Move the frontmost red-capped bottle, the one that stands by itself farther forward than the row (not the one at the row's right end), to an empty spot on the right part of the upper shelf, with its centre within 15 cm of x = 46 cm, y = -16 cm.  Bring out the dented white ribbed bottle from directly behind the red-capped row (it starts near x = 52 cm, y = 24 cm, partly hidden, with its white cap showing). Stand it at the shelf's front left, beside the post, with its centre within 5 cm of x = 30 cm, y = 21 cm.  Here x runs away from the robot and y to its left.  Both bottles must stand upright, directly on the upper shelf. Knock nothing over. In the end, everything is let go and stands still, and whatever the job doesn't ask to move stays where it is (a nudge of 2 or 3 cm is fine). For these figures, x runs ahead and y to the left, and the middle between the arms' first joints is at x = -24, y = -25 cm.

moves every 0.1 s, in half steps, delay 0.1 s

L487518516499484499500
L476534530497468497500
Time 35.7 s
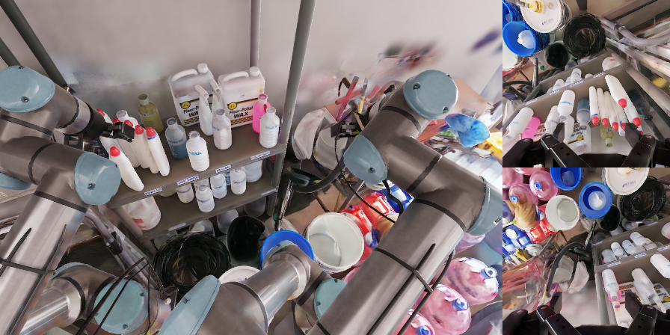C555 R570642374498588548400500497088 L412647372501589545400500501087

L455564554494448497476
L439588572494436497476
L425612589493426496476
L414630601493422496490
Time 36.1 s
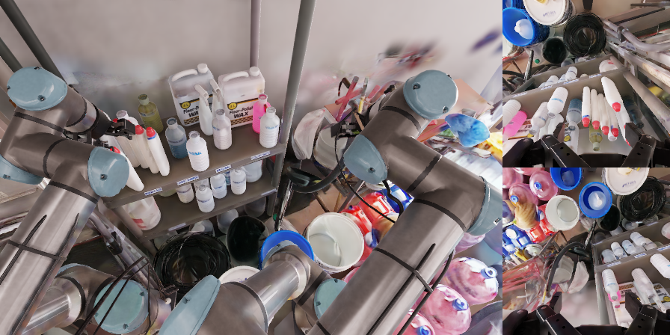C555 R570642374498588548400500497088 L408653378494590543401502483084

L408642606492418497483
L404652608492418497500
L404658605492418497500
L406662601493418496500
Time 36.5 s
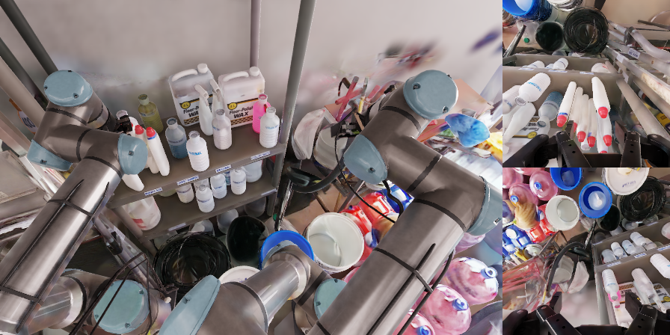C555 R570642374498588548400500497088 L397669391482592536412502452063

L414656587493418496500
L421650574493416496500
L437626555494426497500
L449606540494434497500
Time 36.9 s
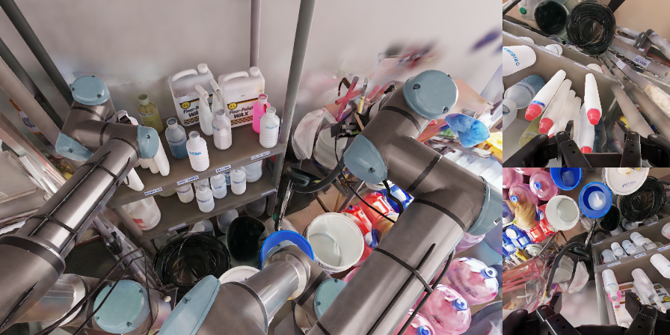C555 R570642374498588548400500497088 L387688402474593525434501425063

L466572526496454499500
L479546516497470500500
L489524509500482500500
L493512504500492500500
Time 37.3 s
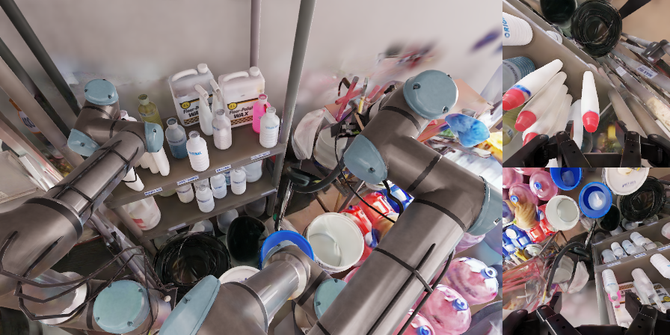C555 R570642374498588548400500497088 L382698406470594517452500412063

L496506501
hold
hold
hold
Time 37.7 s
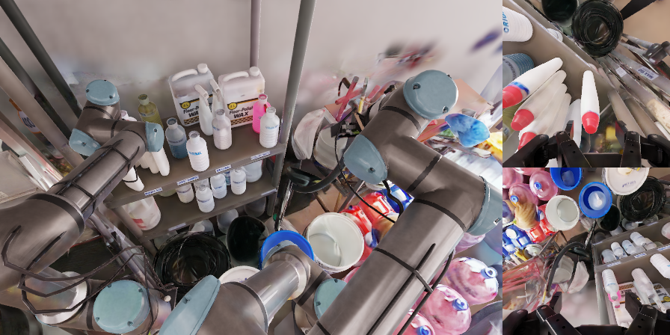C555 R570642374498588548400500497088 L382700406469594516454500411063

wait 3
L496518504
L489536509
L480566514
L472590517
L470596516
L470594516
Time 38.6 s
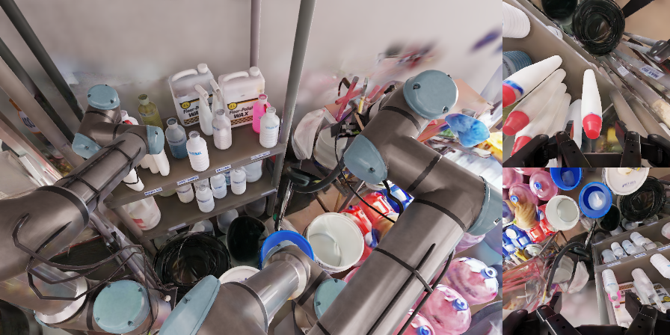C555 R570642374498588548400500497088 L379706408469594516454500411063

L476578510
L482560507
L489540503500500500460
L493526501500500500460
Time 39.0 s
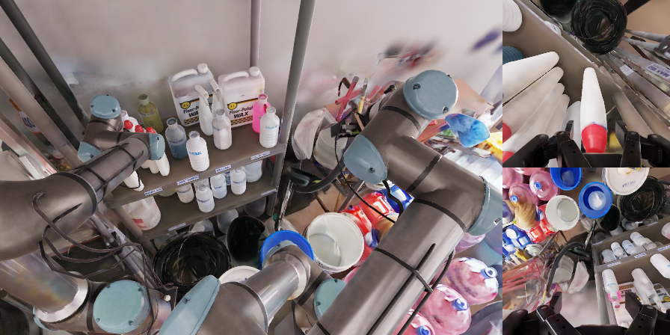C555 R570642374498588548400500497088 L376715409469594516454500411063

L497516500500500500460
L499508499
L499504499497500500460
L500502497497500500460
